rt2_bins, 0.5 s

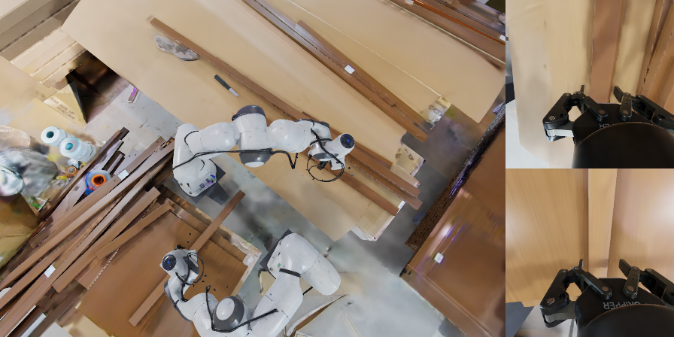R -413 98 158, 0 -1 -100, -3 100 -1, 83. L 492 -140 355, 0 2 -100, 100 9 0, 71. Camera -43 -77 1602, 19 16 -97, 66 -75 0

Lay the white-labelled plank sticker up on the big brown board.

0 128 128 128 128 128 128 14 128 128 128 128 128 128 48
